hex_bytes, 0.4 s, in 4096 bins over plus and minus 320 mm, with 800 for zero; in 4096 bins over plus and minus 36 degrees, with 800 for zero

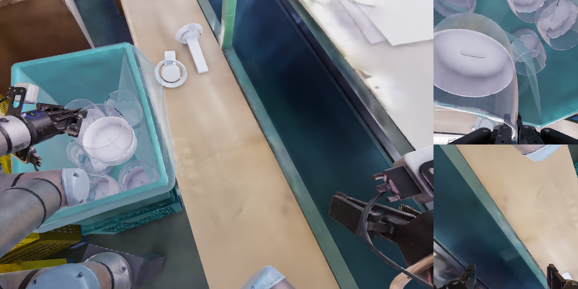R 242 325 54, 11 88 46, -98 2 20, 87. L -352 576 343, 29 66 69, -85 -14 50, 7. Camera 740, 6 91 41, 100 -6 0

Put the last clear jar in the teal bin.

8008008008008008000008148578C9800800800FFE
